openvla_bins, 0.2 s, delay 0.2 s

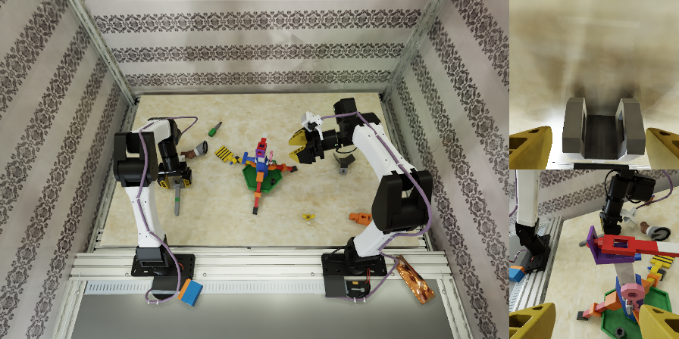R 119 -63 852, -93 20 30, 8 -68 73, 57. L -292 59 1054, 6 84 54, 100 -8 2, 64. Camera 966, -2 -49 -87

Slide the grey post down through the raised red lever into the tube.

128 128 128 128 128 128 156 128 128 128 128 128 128 178
